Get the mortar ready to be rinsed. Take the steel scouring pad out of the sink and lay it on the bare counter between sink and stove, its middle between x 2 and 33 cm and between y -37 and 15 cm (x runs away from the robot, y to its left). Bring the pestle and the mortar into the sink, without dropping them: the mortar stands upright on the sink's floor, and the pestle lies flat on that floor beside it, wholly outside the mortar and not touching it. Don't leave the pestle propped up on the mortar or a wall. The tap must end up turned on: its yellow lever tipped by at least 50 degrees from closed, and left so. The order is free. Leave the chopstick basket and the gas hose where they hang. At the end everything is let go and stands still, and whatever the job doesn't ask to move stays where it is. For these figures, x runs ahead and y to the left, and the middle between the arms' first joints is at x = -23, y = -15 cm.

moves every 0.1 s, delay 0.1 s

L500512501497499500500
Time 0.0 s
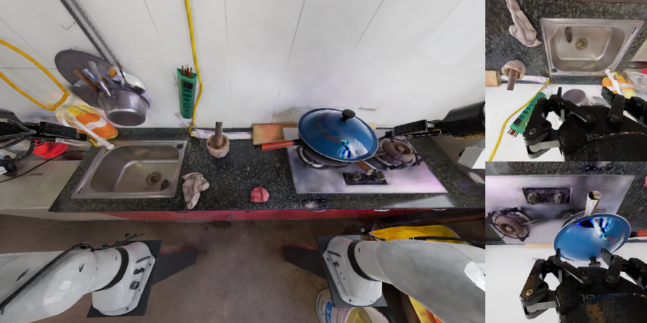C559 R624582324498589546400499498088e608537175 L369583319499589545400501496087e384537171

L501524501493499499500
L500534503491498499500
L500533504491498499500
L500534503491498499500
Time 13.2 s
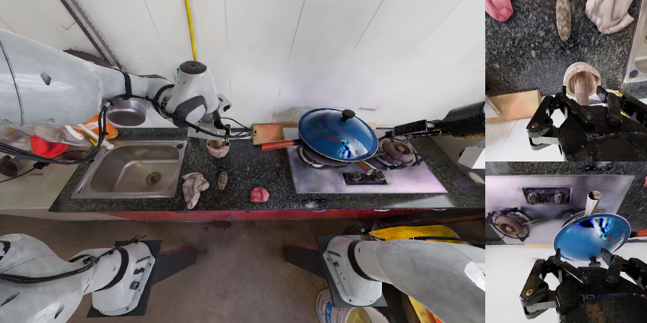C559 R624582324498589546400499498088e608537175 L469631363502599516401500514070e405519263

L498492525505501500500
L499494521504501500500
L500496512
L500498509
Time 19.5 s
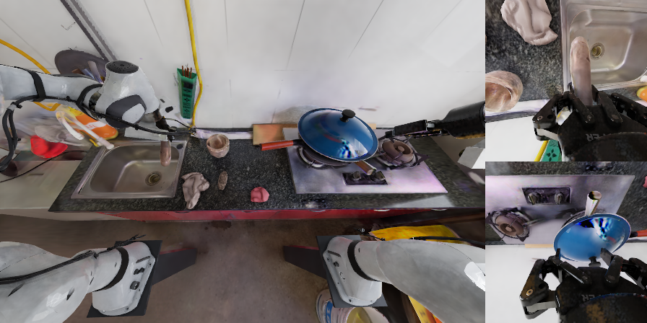C559 R624582324498589546400499498088e608537175 L404633358482598510402482499042e389512250

L471510485499498502490
L471511487498498502490
L471513487
L471514489499499501490
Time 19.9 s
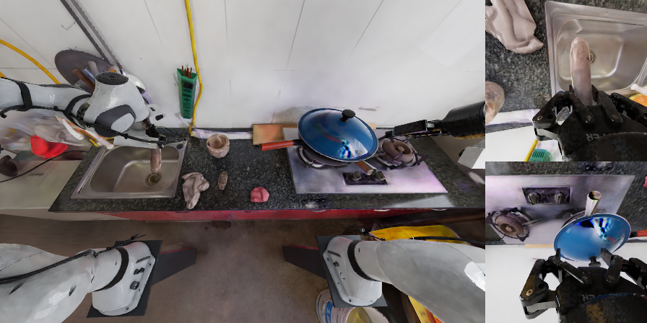C559 R624582324498589546400499498088e608537175 L392638352479598506402479496042e387511248

L471515489499499502490
L472515491499499502490
L473517493499499501490
L472519493499499501490
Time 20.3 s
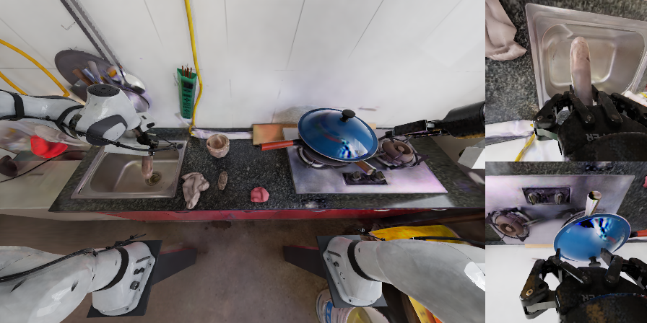C559 R624582324498589546400499498088e608537175 L379645347476597504403477495042e386512249

L472520494
L473520496500499501490
L473522497
L474522499500500501490
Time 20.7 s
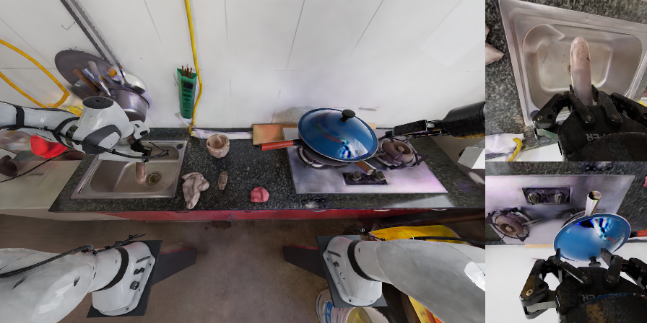C559 R624582324498589546400499498088e608537175 L368653344475597502403475493042e384513254

L475523499
L475524500
L474524501500500500490
L475525503
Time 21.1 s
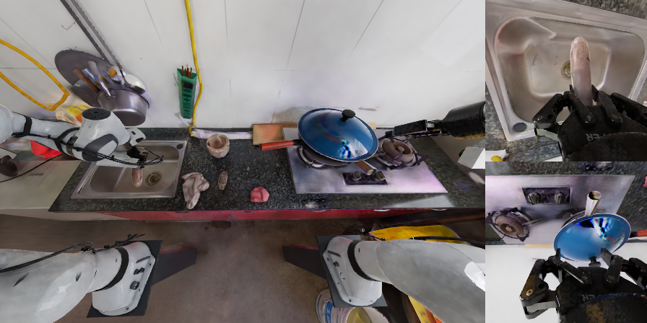C559 R624582324498589546400499498088e608537175 L357663343474597502404475493042e382516263

L476525504
L476526504
L476526504
L475524507
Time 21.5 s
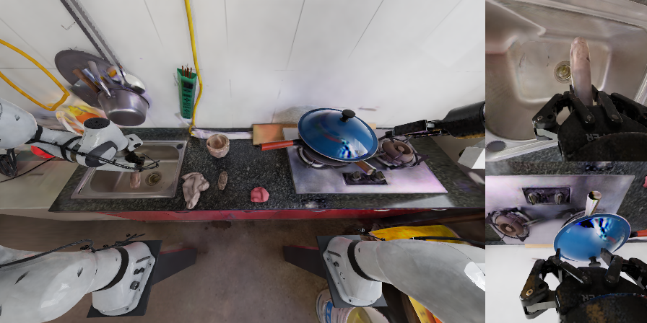C559 R624582324498589546400499498088e608537175 L347674343474597501404475493042e380522274

L475523508
L473522510
L473521512
L485512509
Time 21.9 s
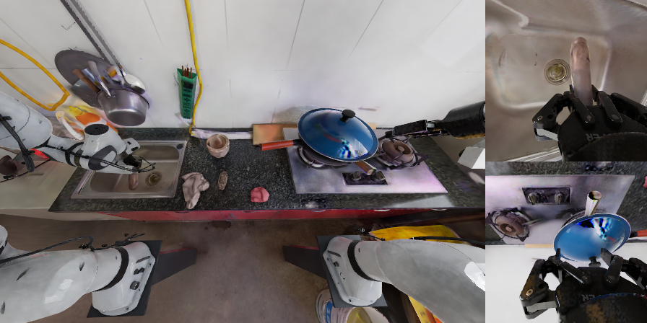C559 R624582324498589546400499498088e608537175 L336684346474597501404474493042e376529283

L488509509
L487508510
L481511511
L489508507
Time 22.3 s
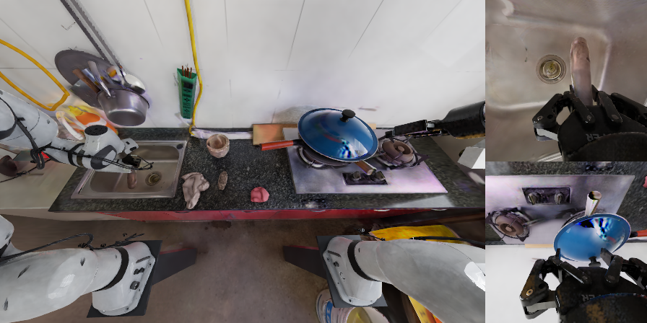C559 R624582324498589546400499498088e608537175 L330689349474597501404474493042e373534288

L495504506
L494503506
L490505506
L492505505
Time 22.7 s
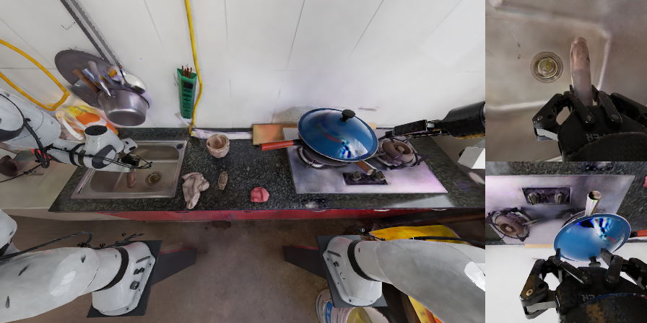C559 R624582324498589546400499498088e608537175 L326691351474597501404474493042e370537290

L495503505
L495502505
L493503505
L494504504
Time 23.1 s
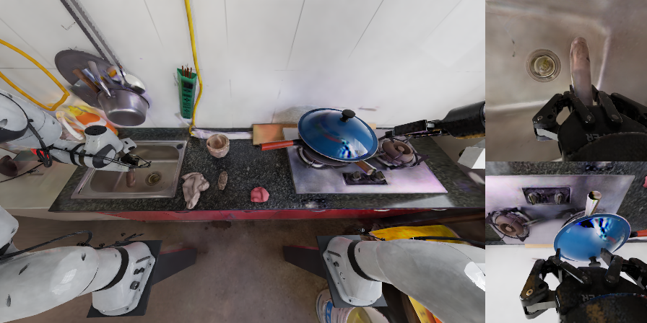C559 R624582324498589546400499498088e608537175 L324692353474597502404474493042e369538292

L497502503
L499501502
hold
hold
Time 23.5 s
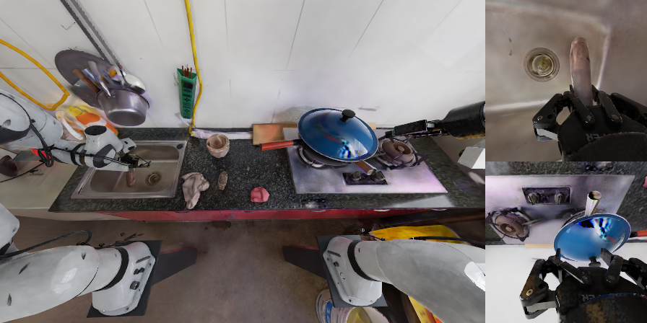C559 R624582324498589546400499498088e608537175 L323693354474597502404474493042e368540292

hold
hold
L496510502
L492520503
L490526507503500501490
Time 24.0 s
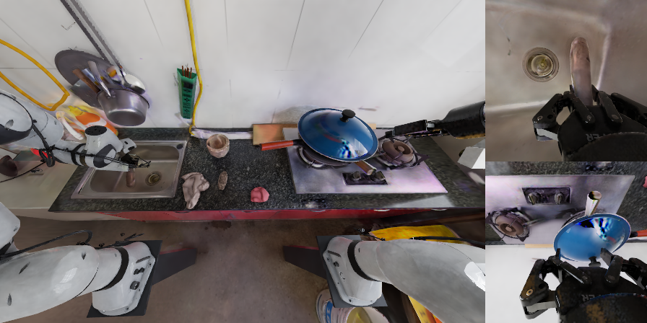C559 R624582324498589546400499498088e608537175 L322696354474597501404474493042e367541294

L491524510506500501490
L492522509507500501490
L493524506507500501490
L495516504505500501490
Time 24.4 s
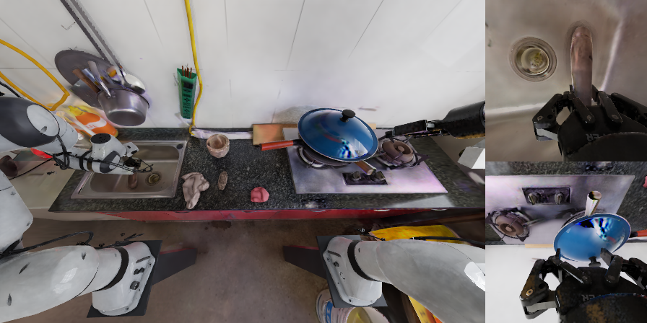C559 R624582324498589546400499498088e608537175 L318705357474596509404474491042e366551300

L496513501504500501490
L496510500504500501490
L496513500504500501490
L497513498
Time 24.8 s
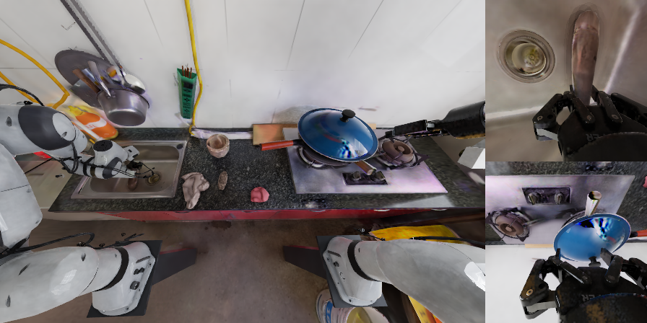C559 R624582324498589546400499498088e608537175 L317711358473595515404474490042e366557303

L498508500
L498506500
L497507499501500500490
L498506499
